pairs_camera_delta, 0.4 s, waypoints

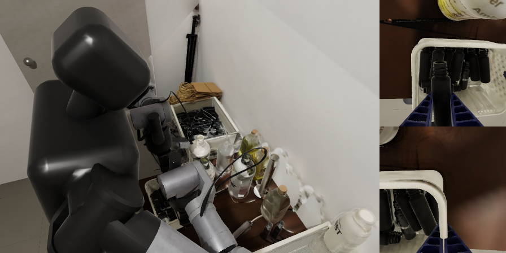R -28 332 845, 2 65 76, 41 69 -60, 4. L -87 187 895, 14 78 61, 49 48 -72, 23. Camera 906, 0 -72 -70

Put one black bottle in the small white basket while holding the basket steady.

R: position x=+0 y=+0 z=+0 rotation rx=+0.2 ry=-0.3 rz=+0.6 grip=-4 | L: position x=-3 y=+68 z=+37 rotation rx=+1.2 ry=+1.3 rz=-1.7 grip=-13
